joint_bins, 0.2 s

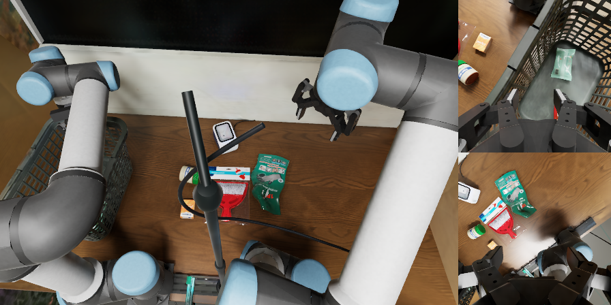R joints -200 -112 73 -51 -90 21, 276 -203 576, 0 0 -100, -66 -75 0, 85. L joints -167 -89 91 -73 -94 169, 375 459 330, -31 -15 -94, -43 90 0, 48. Camera -145 -12 1081, 55 2 -83, 5 -100 1

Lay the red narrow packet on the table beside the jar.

128 128 128 128 128 128 255 139 142 131 108 130 131 144
